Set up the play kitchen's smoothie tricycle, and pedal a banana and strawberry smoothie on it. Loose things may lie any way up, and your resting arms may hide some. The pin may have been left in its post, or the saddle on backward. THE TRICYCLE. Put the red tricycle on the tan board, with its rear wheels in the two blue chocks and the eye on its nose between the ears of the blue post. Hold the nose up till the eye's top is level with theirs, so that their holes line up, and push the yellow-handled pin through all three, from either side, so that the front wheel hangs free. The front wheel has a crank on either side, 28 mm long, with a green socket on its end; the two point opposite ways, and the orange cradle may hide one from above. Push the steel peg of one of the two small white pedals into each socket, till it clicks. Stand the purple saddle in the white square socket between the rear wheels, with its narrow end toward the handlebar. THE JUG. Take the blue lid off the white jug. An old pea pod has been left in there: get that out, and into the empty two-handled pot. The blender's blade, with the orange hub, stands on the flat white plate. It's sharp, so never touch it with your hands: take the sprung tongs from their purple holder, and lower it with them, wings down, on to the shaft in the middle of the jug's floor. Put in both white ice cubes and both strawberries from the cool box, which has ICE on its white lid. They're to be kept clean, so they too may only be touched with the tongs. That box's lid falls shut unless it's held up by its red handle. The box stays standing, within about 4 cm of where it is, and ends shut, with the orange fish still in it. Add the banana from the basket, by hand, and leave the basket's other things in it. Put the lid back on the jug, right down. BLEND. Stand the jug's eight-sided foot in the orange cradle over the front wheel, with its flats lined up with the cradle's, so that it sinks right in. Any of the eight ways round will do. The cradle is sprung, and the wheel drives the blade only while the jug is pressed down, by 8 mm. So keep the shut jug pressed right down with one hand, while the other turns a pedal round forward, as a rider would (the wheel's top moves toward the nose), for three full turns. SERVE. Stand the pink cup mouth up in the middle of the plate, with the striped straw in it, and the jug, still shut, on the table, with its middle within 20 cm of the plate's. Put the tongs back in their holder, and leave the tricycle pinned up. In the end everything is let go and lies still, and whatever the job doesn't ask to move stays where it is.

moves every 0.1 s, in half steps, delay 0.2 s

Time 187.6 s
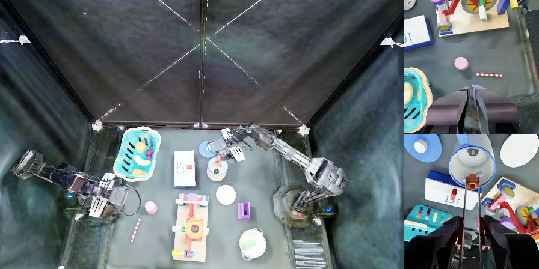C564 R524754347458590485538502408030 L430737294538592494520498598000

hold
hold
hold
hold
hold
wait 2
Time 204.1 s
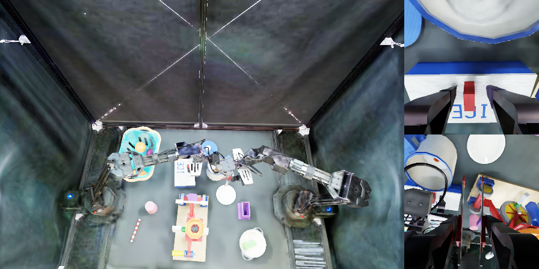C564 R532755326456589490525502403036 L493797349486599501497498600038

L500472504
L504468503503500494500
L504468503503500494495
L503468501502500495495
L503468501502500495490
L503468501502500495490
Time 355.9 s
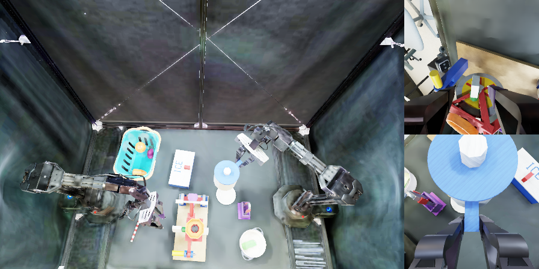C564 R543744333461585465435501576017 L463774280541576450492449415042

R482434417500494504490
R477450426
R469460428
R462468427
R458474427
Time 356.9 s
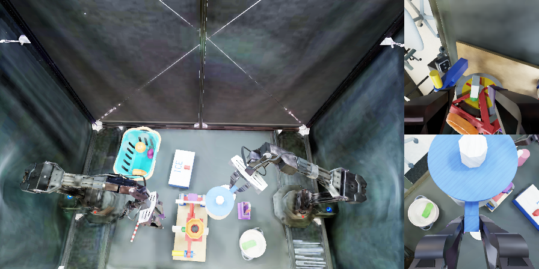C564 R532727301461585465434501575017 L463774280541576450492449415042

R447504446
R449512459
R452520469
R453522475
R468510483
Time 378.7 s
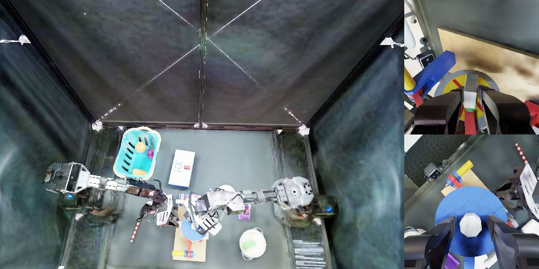C564 R497740272475594477430499572041 L478786279541577451494449414014

R500530509504500491500 L504492455
R499530507504500491500 L503506458
R499528507503500494500 L502516461
R497528508503500494500 L502524470
R499528507503500494500 L504532478
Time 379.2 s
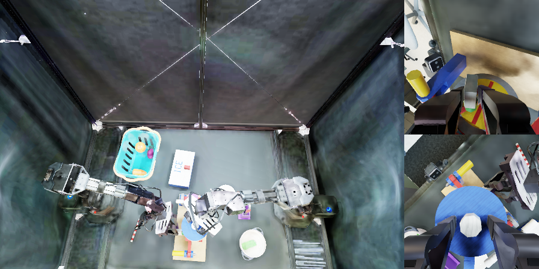C564 R497740272475594477430499572041 L478786271541577452493450414014

R500528509505500493500 L504536491
R500528509504500491500 L505536502
R501528506504498491500 L505522504
R499528507503500492500 L506518511
R499528507503500494500 L507514517
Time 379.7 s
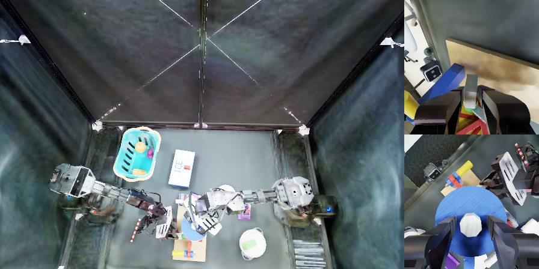C564 R497740272475594477430499572041 L478794268541577451492450414014

R499528507503500494500 L505516518
R500530509504500491500 L506510515
R501530506504498491500 L507506517
R499528507503500492500 L506502520
R499528507503500492500 L505502522
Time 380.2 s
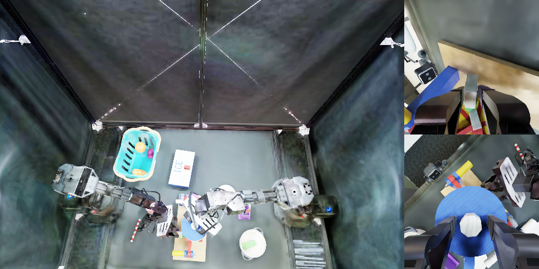C564 R497740272475594477430499572041 L478797270541577451492450414014

R500530509504500491500 L505500527
R499530507504498491500 L508500532
R497528508503500494500 L508498528
R497528508503500494500 L508498523
R497528508503500494500 L507496519
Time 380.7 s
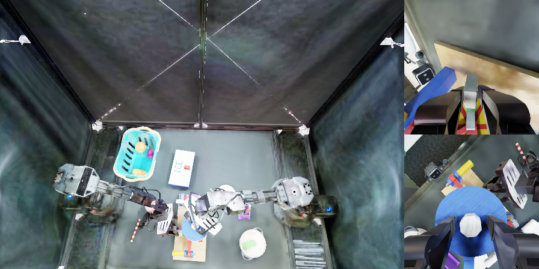C564 R497740272476594477430500572041 L478798272540577450491450414014

R499528507503500494500 L507494517499494498490
R498528510503500494500 L507494517
R499528507503500494500 L507494517499494498490
R497530508504500491500 L507496517
R497528508503500494500 L507494517499494498490
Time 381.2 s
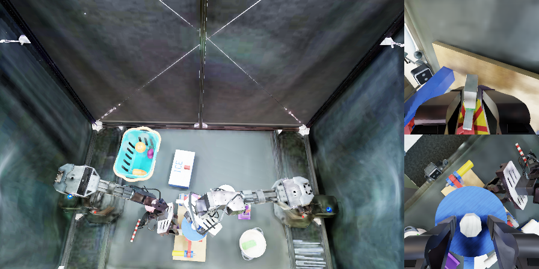C564 R497740272475594477430499572041 L478798273540577450491449414014

R497528508503500494500 L507494517499494498490
R497530508503500494500 L507494517501494497490
R497530508505500493500 L507494514
R497528508503500494500 L506494515
R500528509505500493500 L506494515
R499530507503500492500 L505494513
R499528507503500492500 L506494515
R499528507503500494500 L506494515
R497528508503500494500 L505494513
R497530508504500491500 L506494515
R500528509504500491500 L507492514
R499530507503500494500 L507492514
R497528508503500494500 L505494513
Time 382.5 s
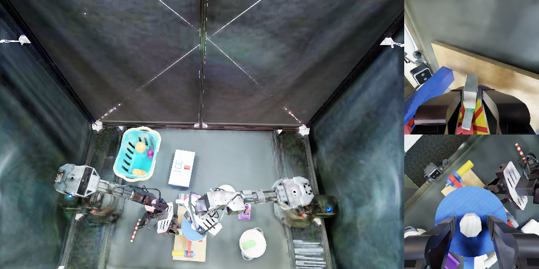C564 R497740272475594477430499572041 L478799273540577451491450414014

R497530508505500493500 L505494513
R500528509504500491500 L506492512
R497530508504500491500 L507492510
R497528508503500494500 L505492509
R498530505503500494500 L505492509
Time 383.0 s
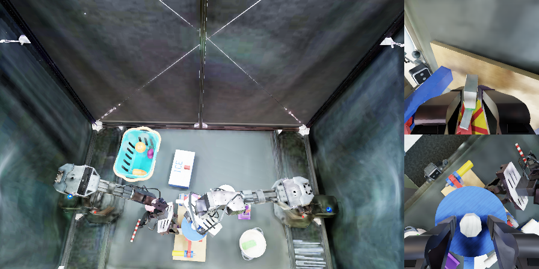C564 R497740272475594477430499572041 L478799274540577451492450414014

R500530509505500493500 L506492511
R500530509504500491500 L505494509
R499530507503500492500 L506494511
R499528507503500494500 L506492508
R497530508503500494500 L505492509
R499530507504500491500 L506492508
R499528507503500492500 L506492511
R499528507503500492500 L507492521
R499530507505500493500 L506494533
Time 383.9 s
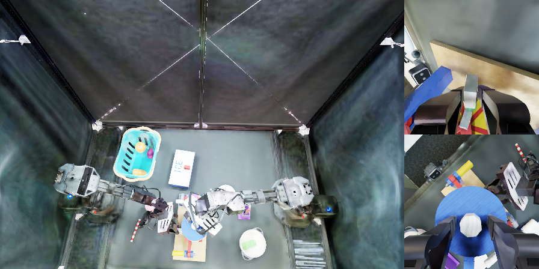C564 R497740272475594477430499572041 L478799274541577451492450414014

R499528507503500494500 L509482543
R497528508503500494500 L509472543
R500528509504500491500 L507462535
R500530509504500491500 L506456524
R499528507503498492500 L505452513
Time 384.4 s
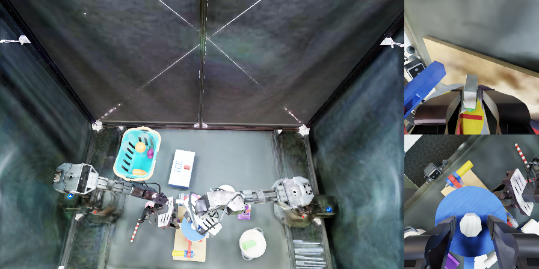C564 R497740272475594477430499572041 L479797280541577452493450414014

R497530508503500494500 L504448503
R497526508503500494500 L504452491
R497530508505500493500 L502456481
R500530509504500491500 L501462472
R497528508503500494500 L502466465
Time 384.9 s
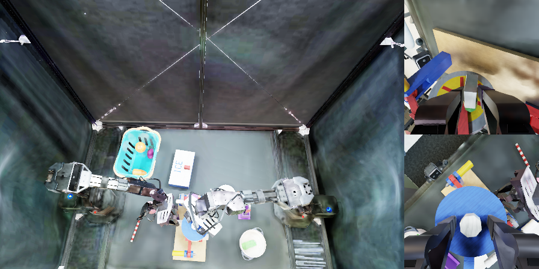C564 R497740272475594477430499572041 L479788281541577452494449414014

R497528508503500494500 L504476460
R497530508503500492500 L504484455
R497528508503500494500 L503496453
R497528508503500494500 L503506453
R497528508503500494500 L502518461
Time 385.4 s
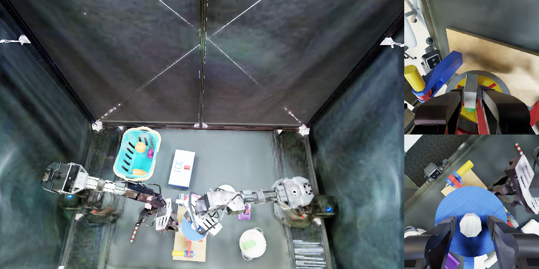C564 R497740272475594477430499572041 L478785274542577452494450414014

R499528507505500493500 L503526467
R499530507504500491500 L502532478
R499528507503500492500 L503538489
R497530508505500493500 L505538502
R497530508503500494500 L506538511
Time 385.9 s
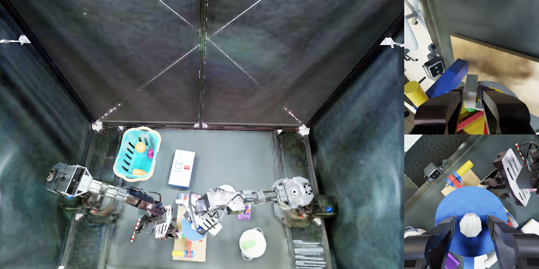C564 R497740272475594477430499572041 L478790268541577452493450414014

R499528507503500492500 L506532524
R500530509504500491500 L506528533
R501530506504498491500 L508514541
R500528509505500493500 L506508546
R499530507503500492500 L506494551
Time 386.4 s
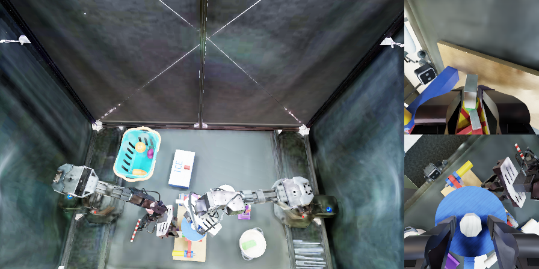C564 R497740272475594477430499572041 L478798271541577451491450414014

R499528507503500494500 L507486553
R497530508503500494500 L506470542
R500528509505500493500 L506462533
R500528509504500491500 L506456520
R499528507503500492500 L506450512
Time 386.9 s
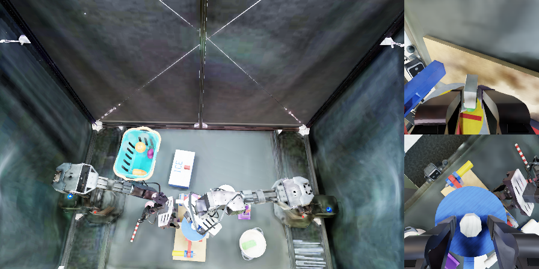C564 R497740272475594477430499572041 L479796280542577452493450414014

R499530507503500492500 L504450500
R497528508503500494500 L504450491
R499528507503500494500 L502456478
R497528508503500494500 L501462472
R497528508503500494500 L501470463
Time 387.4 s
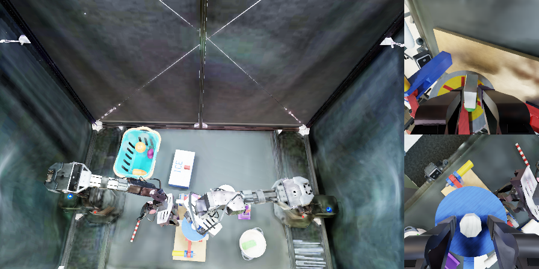C564 R497740272475594477430499572041 L479788281541577452494449414014

R500530509504500491500 L503476458
R499530507504500491500 L504488455
R497530508505500493500 L503498453
R497528508503500494500 L504510455
R497528508503500494500 L501520459
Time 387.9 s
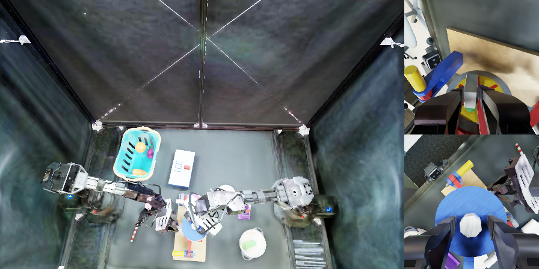C564 R497740272475594477430499572041 L478785274542577452494450414014

R498530510504500491500 L502530470
R497528508503500492500 L503534480
R497528511503500494500 L503536492
R497530508503500494500 L504538503
R497528508503500494500 L505526504
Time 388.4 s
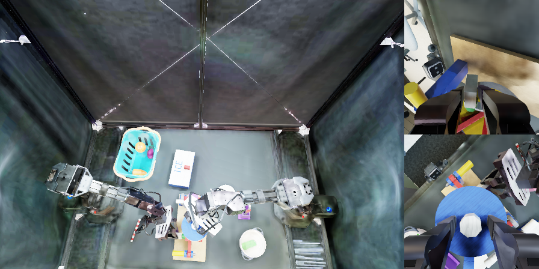C564 R497740272475594477430499572041 L478791268541577452493450414014

R501528506504498491500 L504520512
R502530508504500491500 L506516515
R499530507504498491500 L506518520
R499528507503498492500 L506512515
R499528507503500494500 L504508516
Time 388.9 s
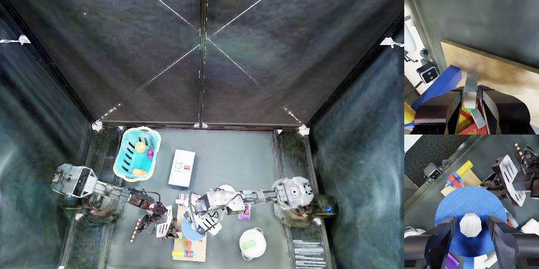C564 R497740272475594477430499572041 L478796270541577451492450414014

R499528507505500493500 L505502518
R501530506504500491500 L505502522
R500528509503500492500 L505502527
R498528510503500494500 L507500530
R498528510503500494500 L507498526
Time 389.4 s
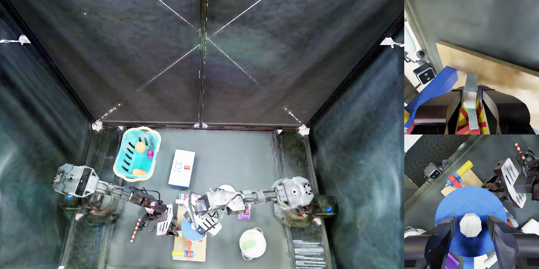C564 R497740272475594477430499572041 L478798271541577451491450414014

R497530508505500493500 L507498521
R500528509503500494500 L506496515
R497530508505500493500 L506494512
R499528507503498492500 L506494511
R499530507504498491500 L508494512
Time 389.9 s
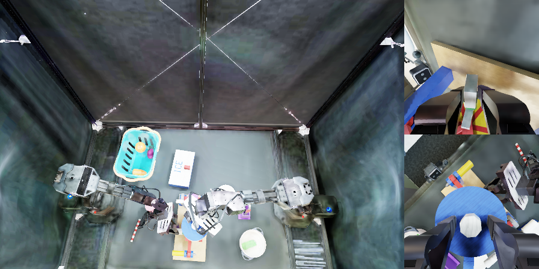C564 R497740272475594477430499572041 L478798273541577451492450414014

R497528508503500494500 L506494511
R497528508503500494500 L506494511
R498528505503498494500 L507494510
R499530507505498493500 L507494510
R500530509504500491500 L506496511
R499530507503500492500 L506494511
R497528508503500494500 L506496511
R497528508503500494500 L506494511
R497530508505500493500 L506494511
R497530508505500493500 L507494519
R499530507503500492500 L507496530
R499530507503500492500 L507488539
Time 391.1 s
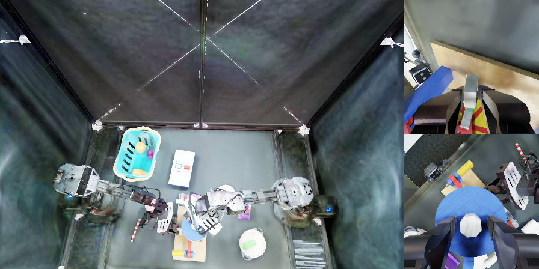C564 R497740272475594477430499572041 L478798274541577451492450414014

R497530508505500493500 L509480543
R497530508503500494500 L508468537
R497530508503500494500 L508460528
R500528509505500493500 L507456517
R501528506504498491500 L506452511
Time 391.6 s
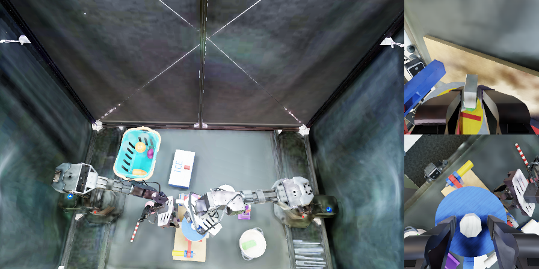C564 R497740272475594477430499572041 L479796281541577452493450414014

R499530507504500491500 L505452497
R499530507504500491500 L504456491
R497528508503500494500 L503458480
R497528508503500494500 L502462474
R497530508503500494500 L504472473
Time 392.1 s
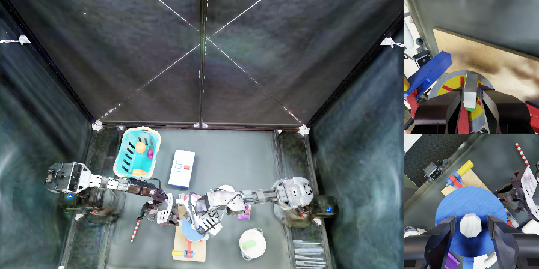C564 R497740272475594477430499572041 L479788281542577452494449414014

R499528507503500494500 L503482476
R499530507504500491500 L503488480
R500528509504500491500 L504490478
R499530507503500492500 L503490480
R497528508503500494500 L502490483
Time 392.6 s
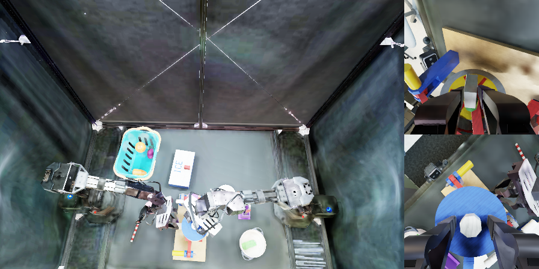C564 R497740272475594477430499572041 L478785277542577452494450414014

R497528508503500494500 L503490489
R499528507503500492500 L504492491
R500528509503500494500 L503492494
R500528509503500494500 L503492492
R497530508505500493500 L505492493
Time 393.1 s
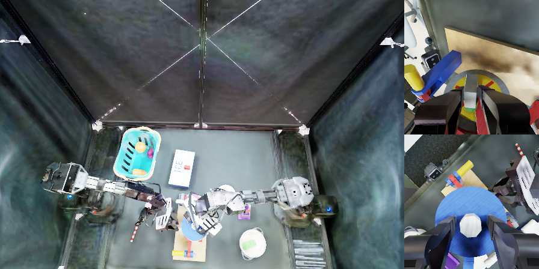C564 R497740272475594477430499572041 L478785276542577452494450414014

R499530507504498491500 L503492492
R499530507504498491500 L505492493
R497528508503500492500 L503492492
R497530508503500494500 L505492493
R497530508503500494500 L505492493
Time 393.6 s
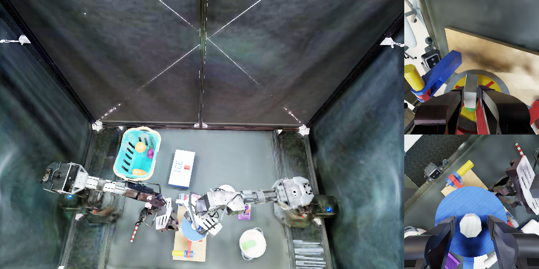C564 R497740272475594477430499572041 L478785276542577452494450414014

R500528509505500493500 L503492492
R500530509504500491500 L503492494
R500528509504498491500 L503492494
R499528507503498492500 L506492499
R497530508503500494500 L509490504
R497528508503500494500 L512488505500500496490
R497530508503500494500 L514486506499498494490
R497530508505500493500 L514486506499498494490
R498528510505500493500 L513488504499498494490
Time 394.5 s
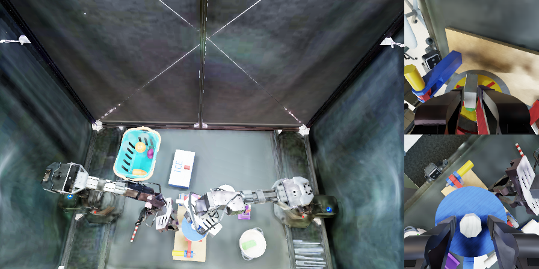C564 R497740272475594477430499572041 L478785276541577452493450414014

R499530507504500491500 L505492502498500496490
R497528508503500494500 L498498501498500501490
R497506508503500496500 L501496502498500501534
R498488505502500499500 L501496502497498499534
R498478505 L501496502499498498527
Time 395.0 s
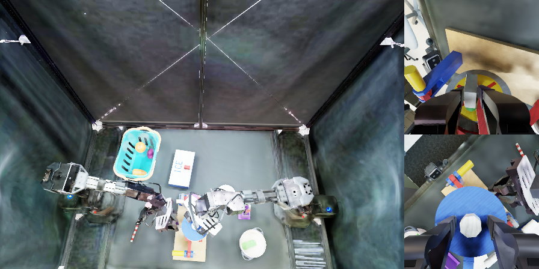C564 R497740272475594477430499572041 L478785276541577451492450414017

R498474505 L501496502499500498508
R498472505
R500472504
R498470505
R498478505
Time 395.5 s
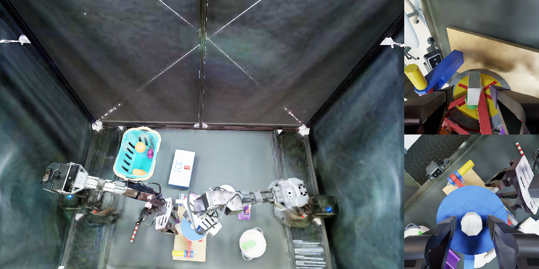C564 R497737272478595478430500571041 L479784275542576451492449414047

R497482504
R498480505
R498476505
R498476505
R500480504
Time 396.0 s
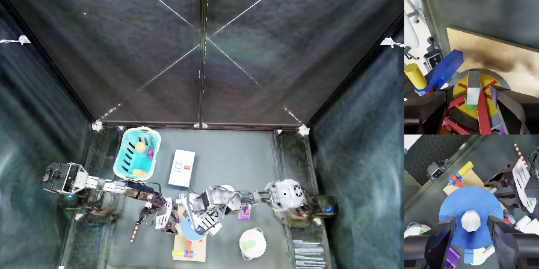C564 R497734272478595478430500571041 L479784276542576451492449414047

R500488504
R500492504
R500492504
R499492503
R500492504
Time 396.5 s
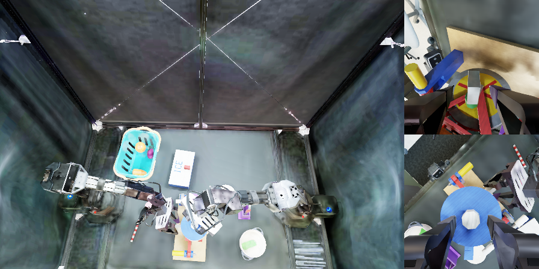C564 R497732272478595478430500571041 L478784276542576451492449414047

R499492503
R500492504
R500492504
R498492505
R497492504
R500492504
R500494504
R500494504
R500492504
R500492504
R521486523496502509500 L489478513
R544478542489504514500 L476454528
R547472548489504517500 L476450533
R551490555489506514500 L475464533508504503500
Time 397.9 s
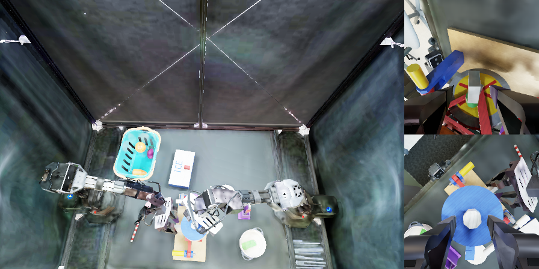C564 R499732273476594476430500571041 L477782277542576450491449414047

R556510552489504514500 L468478530514510506500
R551516546489504513500 L471482526514512506500
R546530546489506513500 L475490526516514505507
R545548544490504512500 L474496527519516506507
R537546537492504511500 L476502524519516506500
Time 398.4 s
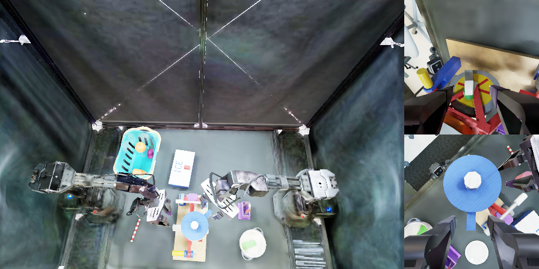C564 R510731283465589470432499573041 L469776283536581454488455412048

R522530525496504505500 L473502525522520509500
R507516510 L466504531527524509500
R504508503 L459506535531528511505
R499506503 L458508533531528511505
L458506531531530511505
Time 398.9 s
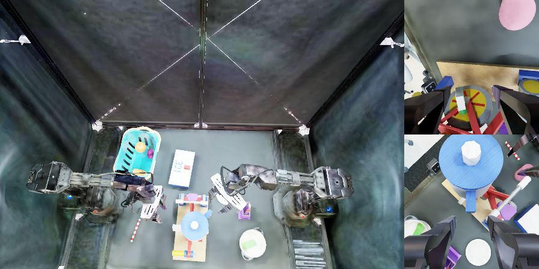C564 R515737289460586467434498575041 L461778289523590463478468408054

R499502503 L457508529531530511500
R499502503 L460508527531530511500
R500502504 L465508525526526511500
R500502504 L470508520522522509500
L481506512514514506500
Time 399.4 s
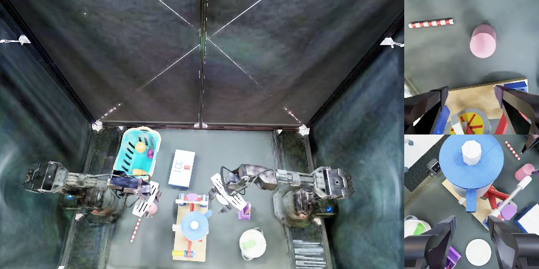C564 R515737289460586467434499575041 L451779297510598481462486409059

R499504503 L485508510512512505500
L485508510512512505500
R499504503 L482508509512512505500
R499504503 L482508509513512507500
L484508508511512508500
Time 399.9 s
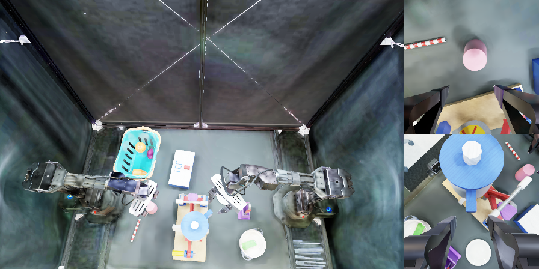C564 R515737288460586467434498575041 L447780300505599490455493411059

R499504503 L484508508510512506500
R499504503 L488508506509512504500
L493506504506508503500
L496506502504506503500
R500502504 L498504501504504503500
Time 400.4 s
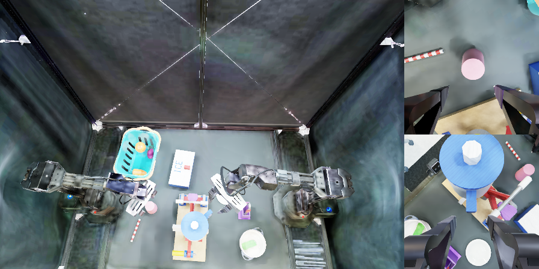C564 R515737288460586467434498575041 L444781302502600495450497414059

L498504501
R499504503 L499506498
L501504497
R499504503 L499506498
R500502504 L499506498
hold
L500504500
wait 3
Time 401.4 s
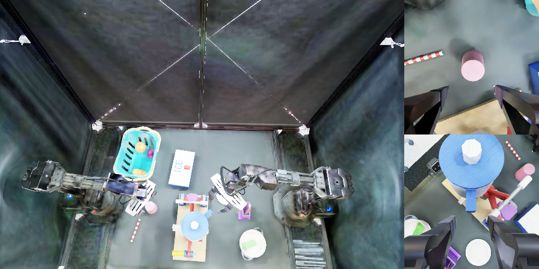C564 R516738289460586467434498575041 L444781302501600496449497414059

R491520491
R485536483500498500500
R482544478
R487534480
R491530482
R491528487
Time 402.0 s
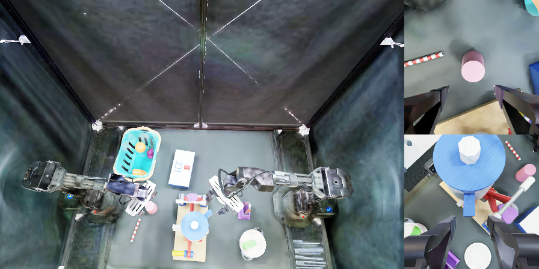C564 R513742287460585467434498575041 L444781302500600497448497415059

R491528487
R491524487
R492524488
R492520488
R494520488
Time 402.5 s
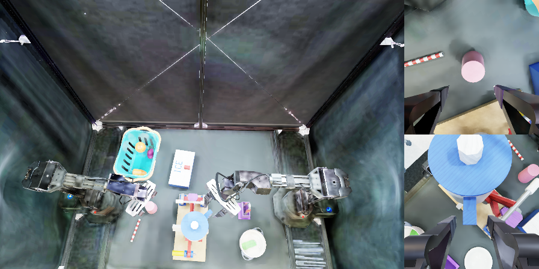C564 R512747286460585467434498575041 L444781302500600497448497415059

R497512490
R500508491
R500504496
R501498497
R501498497500500500460
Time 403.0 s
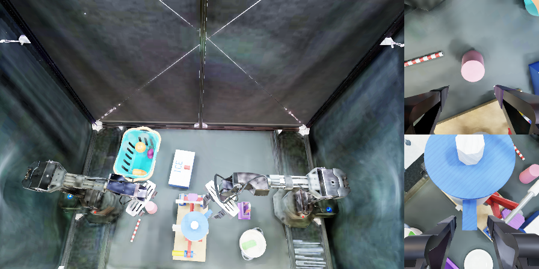C564 R511749285460585467434498575041 L444781302500600497448498415059

R499498498500500500460
R499496498500500500473
R499500498500500500484
R499498498500500500484
R498498496500500500484
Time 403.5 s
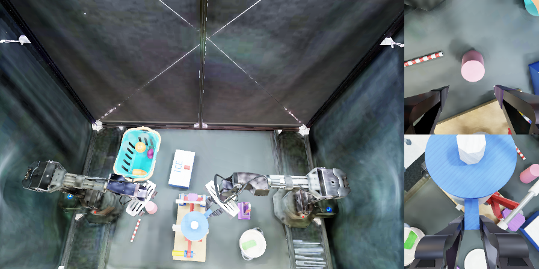C564 R511749285460585467434498575017 L444781302501600497448498415059

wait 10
R500476500
R500456500
R500440500
R503428501
R532426510
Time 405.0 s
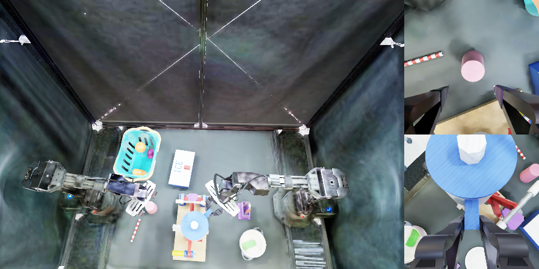C564 R511745285462586467433499575017 L444781302501600497448498415059

R563424521497500504490
R576432537497502506490
R575446549497502506490
R566470549
R562484551
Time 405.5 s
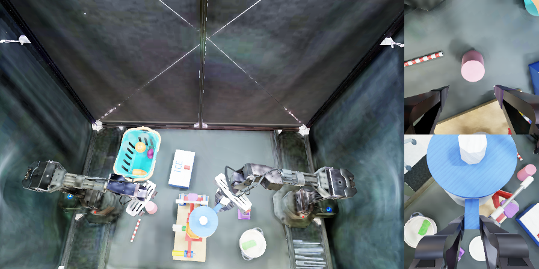C564 R521732288461586466433499574017 L444781302501600497448498415059

R560492555
R558496555
R555498559
R555502562
R550504562
